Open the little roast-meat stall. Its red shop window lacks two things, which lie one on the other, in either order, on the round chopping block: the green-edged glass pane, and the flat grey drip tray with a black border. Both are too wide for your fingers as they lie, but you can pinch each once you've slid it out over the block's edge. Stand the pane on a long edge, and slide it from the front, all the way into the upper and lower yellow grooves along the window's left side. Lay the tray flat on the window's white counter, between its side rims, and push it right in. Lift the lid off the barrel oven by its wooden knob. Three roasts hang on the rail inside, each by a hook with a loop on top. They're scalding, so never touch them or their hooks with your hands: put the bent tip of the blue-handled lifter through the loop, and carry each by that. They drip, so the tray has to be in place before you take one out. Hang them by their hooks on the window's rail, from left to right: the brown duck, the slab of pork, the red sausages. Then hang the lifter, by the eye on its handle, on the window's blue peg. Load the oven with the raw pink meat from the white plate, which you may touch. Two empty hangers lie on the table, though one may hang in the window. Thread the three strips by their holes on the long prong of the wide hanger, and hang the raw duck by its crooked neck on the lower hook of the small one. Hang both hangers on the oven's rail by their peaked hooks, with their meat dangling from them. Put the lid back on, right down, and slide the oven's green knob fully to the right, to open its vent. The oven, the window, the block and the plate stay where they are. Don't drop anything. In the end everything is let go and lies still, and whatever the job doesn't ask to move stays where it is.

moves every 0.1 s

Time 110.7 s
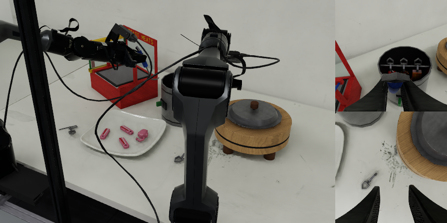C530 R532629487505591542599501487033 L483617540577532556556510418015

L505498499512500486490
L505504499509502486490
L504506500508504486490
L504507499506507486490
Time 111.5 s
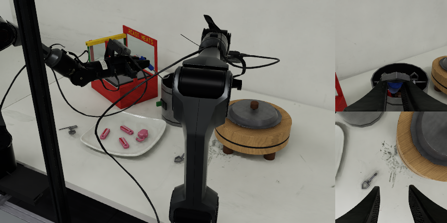C530 R532629487505591542599501487033 L486622541586505550550505414015

L501506496499509490490
L500506496499508491490
L500503495499506494490
L499500496500503496490
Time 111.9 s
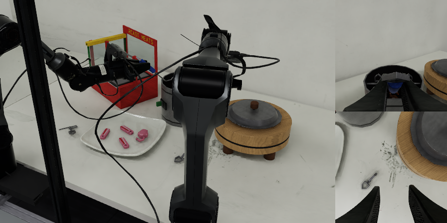C530 R532629487505591542599501487033 L486624541590500544544500410015

L499499496
L499499497
L499499497
L498499497
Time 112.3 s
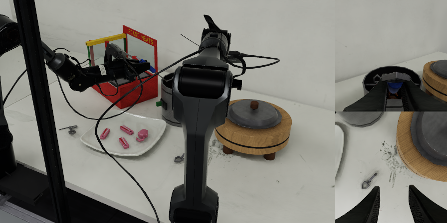C530 R532629487505591542599501487033 L486623541590499543543500410015

L499499497
L499500498
hold
hold
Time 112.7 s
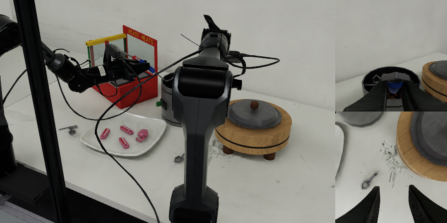C530 R532629487505591542599501487033 L486623540590498543543500410015

hold
hold
L507504504
L514509507
L519512511
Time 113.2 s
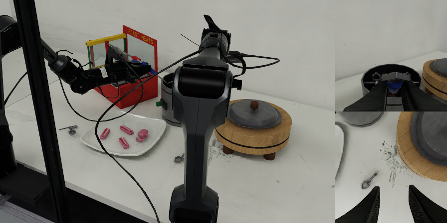C530 R532629487505591542599501487033 L488627541590500543543499410015

L521510513
L520505512
L519501510
L517496508
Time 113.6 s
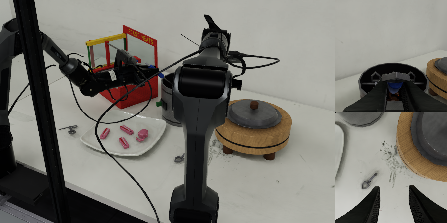C530 R532629487505591542599501487033 L494630545590499543543500410015

L516494508
L515493508
L515494508
L515496508
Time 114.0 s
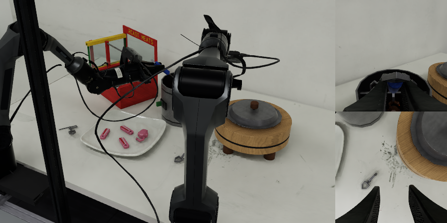C530 R532629487505591542599501487033 L498628547590497543543501410015

L515496508
L511491505
L507486502
L502483501
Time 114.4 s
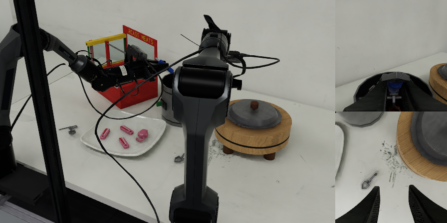C530 R532629487505591542599501487033 L501627548590499543543501410015

L498480500
L491480497
L485485494
L484483492500501501490
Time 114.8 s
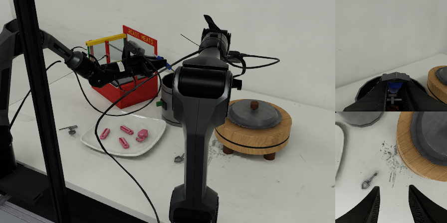C530 R532629487505591542599501487033 L499623547590499543543500410015

L485479493499502501490
L490463496500503500490
L495452498
L498446499501502500490
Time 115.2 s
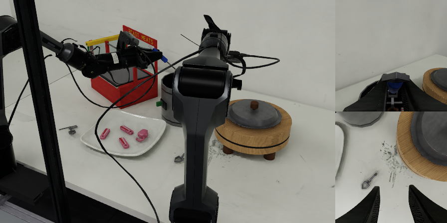C530 R532629487505591542599501487033 L496614545592501540540500408015

L498442500501502499490
L496442501
L495443501
L482445510501497499490
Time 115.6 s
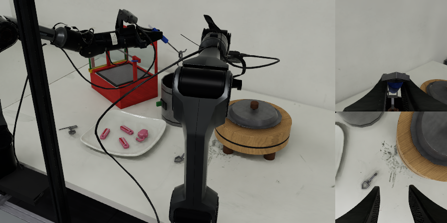C530 R532629487505591542599501487033 L496600545593500538538500407015

L469446518501493499490
L457448526502490498490
L452449529502489498490
L454456527502490498490
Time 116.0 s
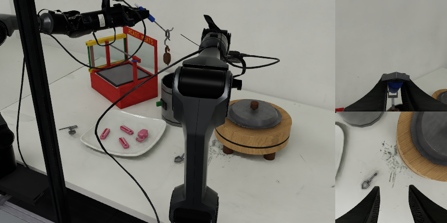C530 R532629487505591542599501487033 L486585553590498544544500410015

L457463524502491498490
L462469521502492498490
L462476521502492498490
L461479521502492498490
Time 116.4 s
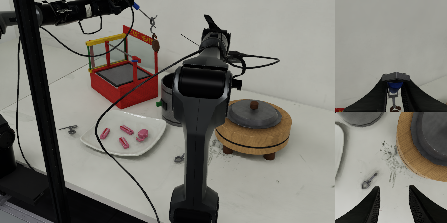C530 R532629487505591542599501487033 L472578562585497553553500415015

L459481521503493499490
L459486521502494500490
L459491520501495500490
L460494520501495500490
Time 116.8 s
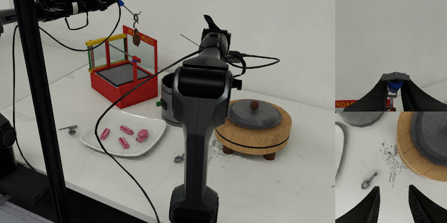C530 R532629487505591542599501487033 L459577571581499559559500419015

L473493512501497500490
L474498512501498501490
L470504515500498501490
L465508518500497502490
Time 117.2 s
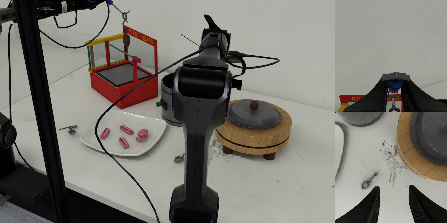C530 R532629487505591542599501487033 L451577574580499560560502420015

L465516520498498502490
L467523520497499503490
L469527519497500503490
L471530519497500503490
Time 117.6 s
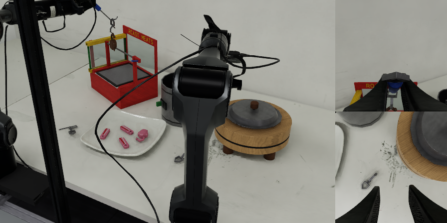C530 R532629487505591542599500487033 L439585581580503561561500420015

L472532518498501503490
L473533517498501503490
L481522512
L485519512
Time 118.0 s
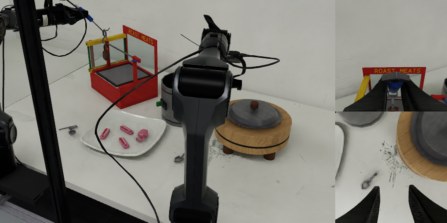C530 R532629487505591542599500487033 L432595586580507559559500419015

L487518513
L487518514
L488515513500499500490
L495509512
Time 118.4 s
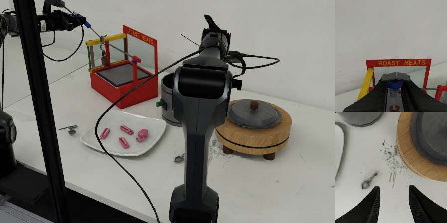C530 R532629487505591542599500487033 L429601589581509558558500419015

L501503511
L504499511
L505496511
L506495511
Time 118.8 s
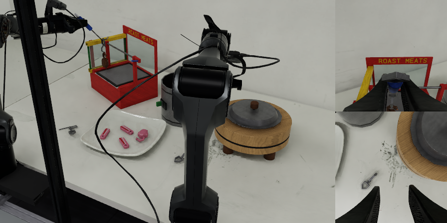C530 R532629487505591542599500487033 L430604591582509557557499418015

L505496511501497499490
L504497512501497499490
L502497511501497500490
L500496509501497500490
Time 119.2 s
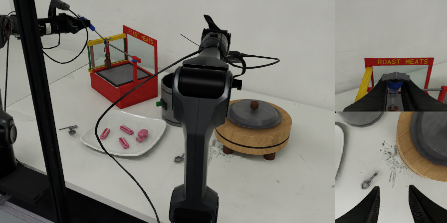C530 R532629487505591542599500487033 L431605593582509557557499418015

L499495507501497500490
L499494506501497500490
L499494506501497500490
L498494506501497499490
